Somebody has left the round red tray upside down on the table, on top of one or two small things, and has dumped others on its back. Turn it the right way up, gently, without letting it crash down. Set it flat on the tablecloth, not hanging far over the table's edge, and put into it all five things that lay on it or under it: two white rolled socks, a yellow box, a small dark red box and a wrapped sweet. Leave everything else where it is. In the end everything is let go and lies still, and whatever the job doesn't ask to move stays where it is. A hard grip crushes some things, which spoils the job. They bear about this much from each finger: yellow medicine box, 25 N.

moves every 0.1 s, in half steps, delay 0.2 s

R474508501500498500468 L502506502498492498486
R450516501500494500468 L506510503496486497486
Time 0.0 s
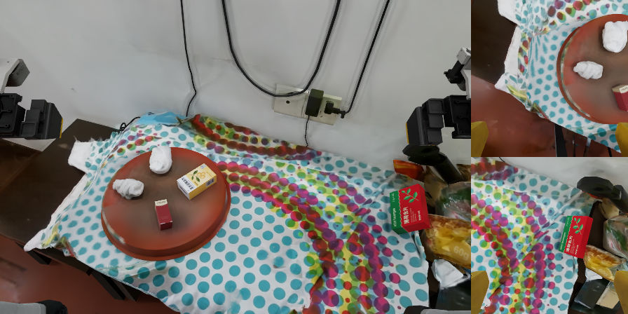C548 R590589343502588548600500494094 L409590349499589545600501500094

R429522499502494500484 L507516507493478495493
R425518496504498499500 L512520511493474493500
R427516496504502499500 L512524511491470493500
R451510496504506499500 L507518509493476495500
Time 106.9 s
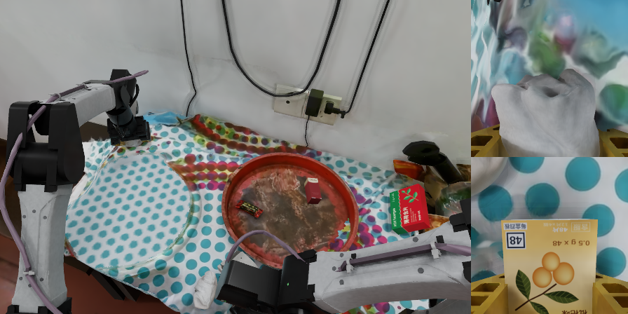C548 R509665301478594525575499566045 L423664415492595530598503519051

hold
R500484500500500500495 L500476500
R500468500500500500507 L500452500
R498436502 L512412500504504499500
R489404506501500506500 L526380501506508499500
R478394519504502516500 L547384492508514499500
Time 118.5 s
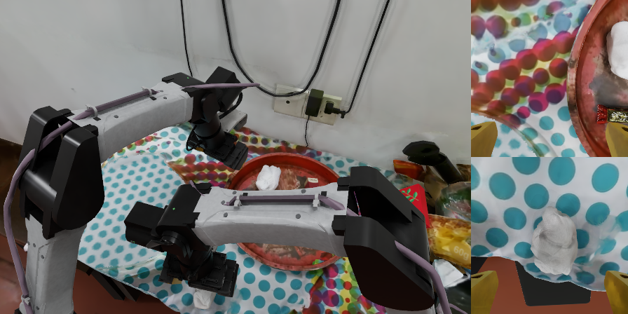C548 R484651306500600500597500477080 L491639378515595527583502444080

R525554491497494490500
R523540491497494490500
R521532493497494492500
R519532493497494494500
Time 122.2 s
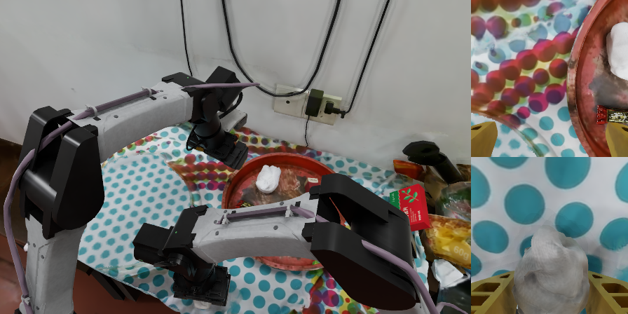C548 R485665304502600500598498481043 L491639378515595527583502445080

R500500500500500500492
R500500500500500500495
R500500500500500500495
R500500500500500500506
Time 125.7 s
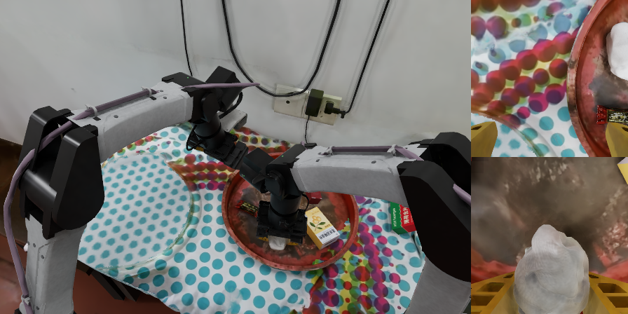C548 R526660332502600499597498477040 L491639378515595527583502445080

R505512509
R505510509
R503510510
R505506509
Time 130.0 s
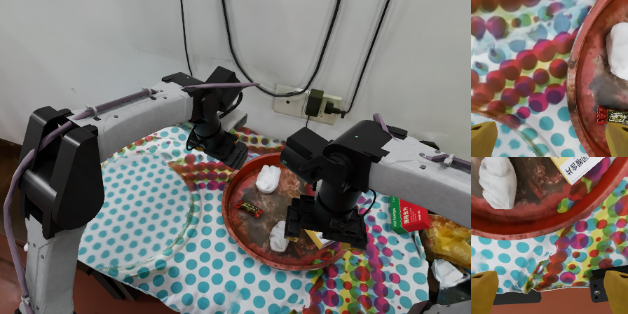C548 R541632317501600500597499477079 L491639378515595527583502445080

R499498496
hold
hold
hold
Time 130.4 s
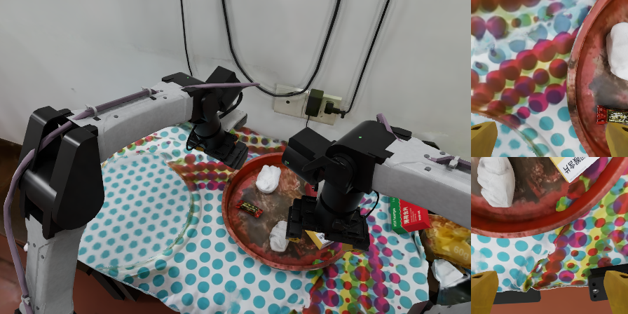C548 R541632317501600500597499477079 L491639378515595527583502445080

hold
hold
hold
hold
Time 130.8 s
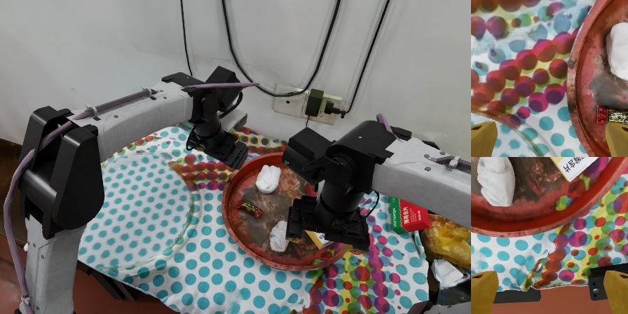C548 R541632317501600500597499477079 L491639378515595527583502445080

hold
hold
hold
hold
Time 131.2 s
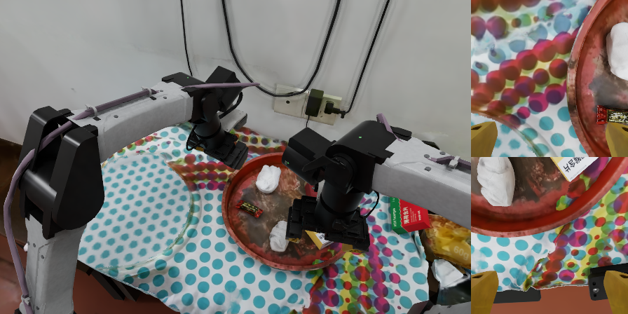C548 R541632317501600500597499477079 L491639378515595527583502445080

hold
hold
hold
hold
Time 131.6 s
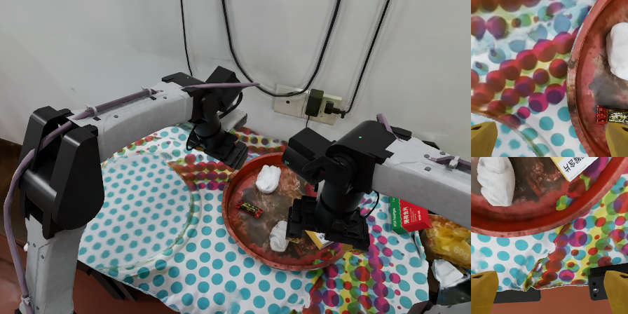C548 R541632317501600500597499477079 L491639378515595527583502445080

done
